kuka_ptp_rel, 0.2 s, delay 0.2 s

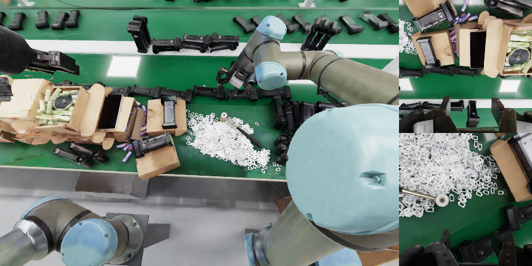R joints 93 -71 102 -123 -70 26, 567 -51 130, 1 35 -94, 37 87 33, 59. L joints 71 -127 112 -104 -81 -15, 377 364 442, 51 0 -86, 0 100 1, 60. Camera 69 7 766, 43 6 -90, 6 -100 -3

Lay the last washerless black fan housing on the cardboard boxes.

R: PTP_REL {A1 -3.79, A2 3.85, A3 -4.03, A4 0.63, A5 -0.08, A6 10.72}
R: GRIP(60.3)
L: GRIP(60.2)
